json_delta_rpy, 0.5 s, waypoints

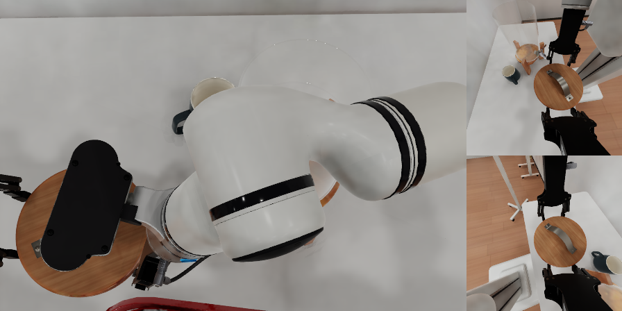R 224 80 220, 12 32 -94, 95 -32 1, 59. L 260 238 225, -3 -37 -93, -99 14 -2, 59. Camera 104 -4 770, 38 -3 -93, -8 -100 0

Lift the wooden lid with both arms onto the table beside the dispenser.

{"right": {"position": {"x": -14.8, "y": 35.3, "z": -63.9}, "rotation": {"roll": 4.5, "pitch": -0.9, "yaw": -1.9}}, "left": {"position": {"x": -19.5, "y": -9.2, "z": -73.6}, "rotation": {"roll": -2.7, "pitch": 1.5, "yaw": -2.9}}}
